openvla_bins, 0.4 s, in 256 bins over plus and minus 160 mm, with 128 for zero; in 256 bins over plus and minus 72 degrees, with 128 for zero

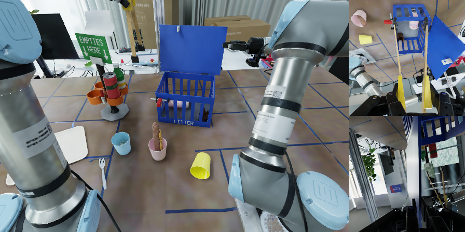R 237 -339 824, -100 -6 6, -9 52 -85, 13. L -156 -392 594, 74 51 44, 15 -75 64, 51. Camera 651, -2 -73 -68

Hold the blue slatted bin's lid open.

128 128 128 128 128 128 39 157 129 84 137 131 128 154
